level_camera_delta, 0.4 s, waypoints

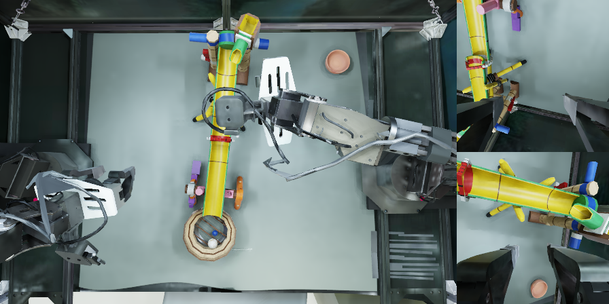R 71 604 163, -22 89 39, -9 -41 91, 32. L -208 570 7, 28 89 35, -96 29 3, 61. Camera 854, 0 100 7, 100 0 0

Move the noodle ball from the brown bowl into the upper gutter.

R633484473497508487499 L500500500
